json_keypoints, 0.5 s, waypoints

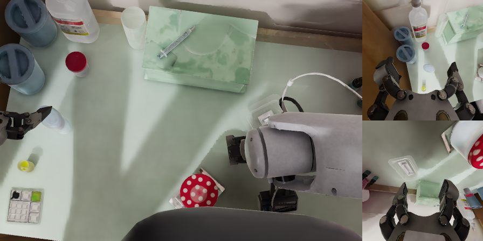R 325 -95 143, 14 5 -99, -27 96 1, 84. L 359 354 234, 79 -20 -58, -26 -96 -3, 121. Camera 189 31 1040, 19 2 -98, 12 -99 0
{"right": {"points": [308.5, -100.7, 261.7, 339.3, -145.3, 142.7, 310.7, -45.1, 143.4]}, "left": {"points": [264.9, 378.0, 304.2, 340.8, 286.2, 232.5, 378.0, 421.7, 236.3]}}

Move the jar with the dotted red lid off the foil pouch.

{"right": {"points": [250.3, -30.9, 268.5, 261.1, -89.0, 148.5, 250.6, 28.6, 148.7]}}
